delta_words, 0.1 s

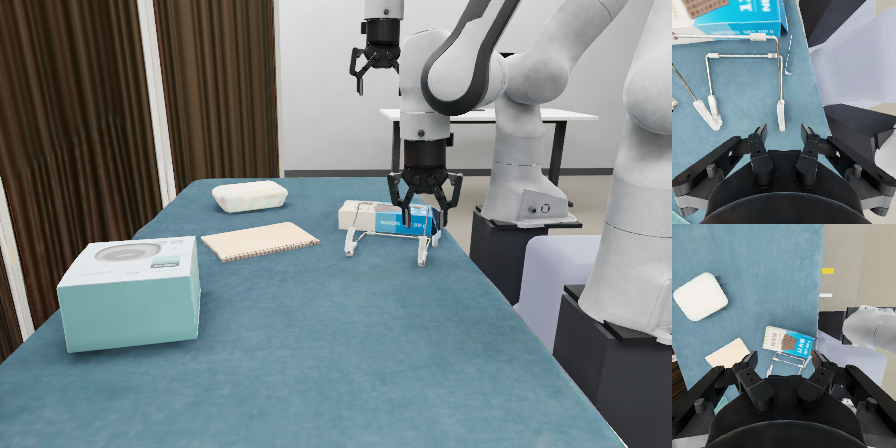R 104 57 1161, -1 100 0, 100 1 2, 85. L 168 275 872, 6 100 -1, 95 -6 -30, 54. Camera 360, 0 31 95, 100 0 0

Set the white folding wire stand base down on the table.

L left 1 down 32 away 2 close 11
